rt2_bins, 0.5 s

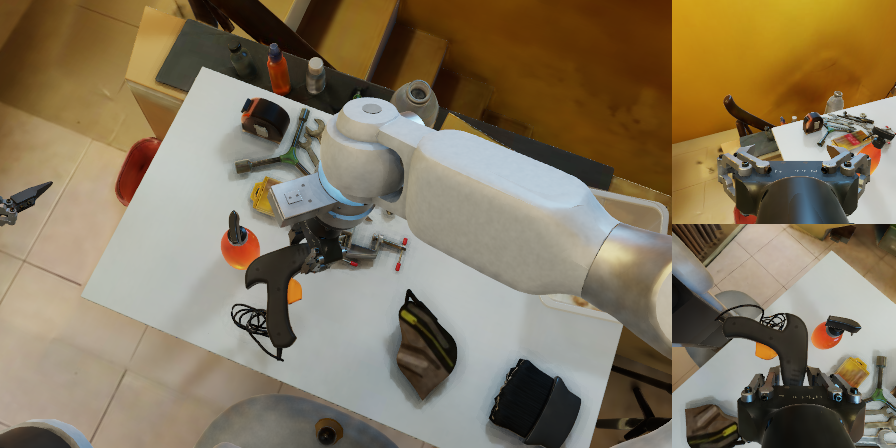R 334 119 163, -24 22 -95, 70 71 -1, 37. L 305 475 273, 79 -28 -55, -34 -94 -1, 102. Camera 151 -9 1089, 26 10 -96, 37 -93 0

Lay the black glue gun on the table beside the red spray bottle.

0 120 138 73 135 129 123 255 128 128 128 128 128 128 0
